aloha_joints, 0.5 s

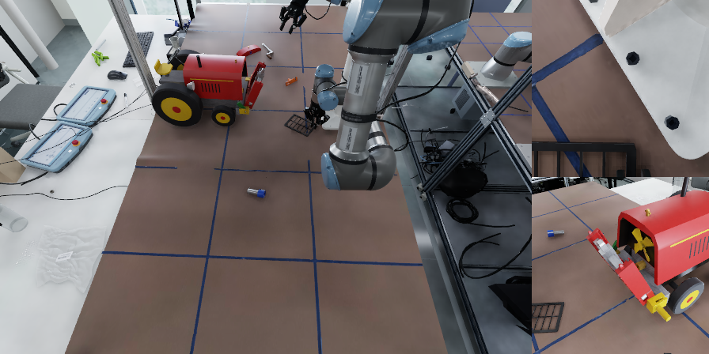R joints 23 -106 135 -33 87 23, 325 -246 307, 43 61 -67, 81 -58 0, 50. L joints -5 -114 -109 -93 -93 35, 168 121 21, 0 0 -100, -84 54 0, 17. Camera 375 1114 1009, 2 -56 -83, -100 -3 0
[-0.086, -1.995, -1.909, -1.623, -1.620, 0.617, 0.20, 0.397, -1.844, 2.364, -0.575, 1.522, 0.407, 0.57]

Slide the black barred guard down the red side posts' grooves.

[-0.083, -2.000, -1.891, -1.638, -1.618, 0.615, 0.19, 0.397, -1.843, 2.364, -0.575, 1.522, 0.407, 0.56]
